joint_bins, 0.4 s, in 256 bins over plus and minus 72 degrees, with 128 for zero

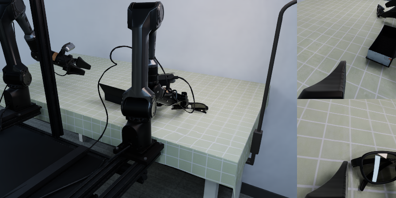R joints 13 101 -4 15 -64 -11, 296 -290 39, 86 -7 -50, 4 -98 22, 81. L joints 17 87 -20 91 -68 -29, 248 157 121, 41 -84 -35, -90 -44 1, 85. Camera -596 -685 462, 79 47 -39, 51 -86 0

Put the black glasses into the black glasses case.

125 103 127 128 154 134 193 128 128 128 128 128 128 220
